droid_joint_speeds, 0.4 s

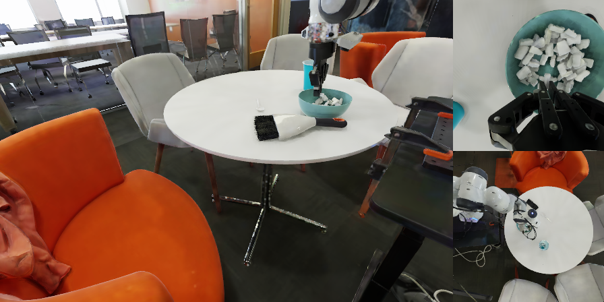R joints -21 31 3 -130 -12 156 -15, 482 -151 74, -9 -1 -100, -11 99 0, 11. Camera 186 618 359, 59 -58 -56, -73 -68 -6

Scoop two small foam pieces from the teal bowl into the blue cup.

[-0.17, -0.32, 0.09, -0.16, 0.18, 0.03, -0.24, 1.00]
